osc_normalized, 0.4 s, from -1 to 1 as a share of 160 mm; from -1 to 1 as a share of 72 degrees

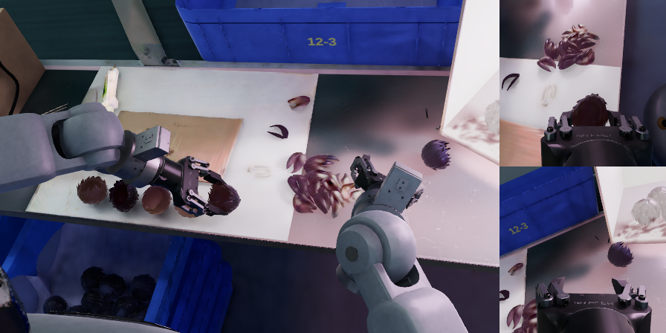R 513 -205 88, 81 -8 -58, -32 -89 -32, 76. L 453 96 58, 16 -49 -86, -99 -11 -12, 56. Camera -5 -186 858, 54 25 -81, 15 -97 -20

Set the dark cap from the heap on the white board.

[0.146, -0.336, -0.120, 0.075, 0.056, -0.328, -0.46, -0.004, 0.003, -0.010, 0.002, 0.004, -0.004, 0.69]
